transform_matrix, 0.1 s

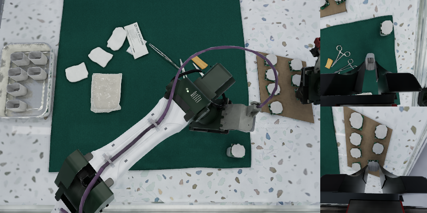R 395 -402 57, 48 8 -87, 15 -99 -1, 34. L 299 -106 93, -11 -48 -87, -98 20 2, 28. Camera 160 8 843, 24 2 -97, 0 -100 -2
right matrix: 0.863 0.153 0.481 0.395 0.131 -0.988 0.079 -0.402 0.487 -0.005 -0.873 0.057; gripper: 0.034
left matrix: -0.159 -0.981 -0.114 0.299 -0.854 0.195 -0.483 -0.106 0.496 0.021 -0.868 0.093; gripper: 0.028

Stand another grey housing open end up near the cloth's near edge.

right matrix: 0.864 0.155 0.479 0.395 0.132 -0.988 0.081 -0.402 0.486 -0.007 -0.874 0.057; gripper: 0.023
left matrix: -0.146 -0.985 -0.087 0.292 -0.857 0.170 -0.487 -0.155 0.494 0.003 -0.869 0.073; gripper: 0.015
